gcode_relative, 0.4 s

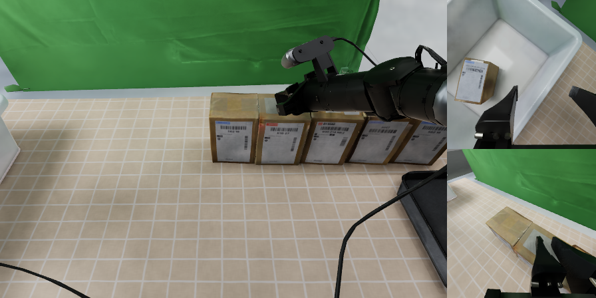R 461 -115 175, 69 46 -56, 56 -83 1, 22. L 307 526 215, 35 24 -90, 62 -78 3, 99. Camera 14 1 519, 67 2 -75, 0 -100 -2

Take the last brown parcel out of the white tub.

T1 G91 G1 X0.0 Y0.0 Z0.0 A0.0 B0.0 C0.0 S21.6
T2 G91 G1 X-70.3 Y91.4 Z-31.2 A-2.0 B3.6 C-2.8 S99.6
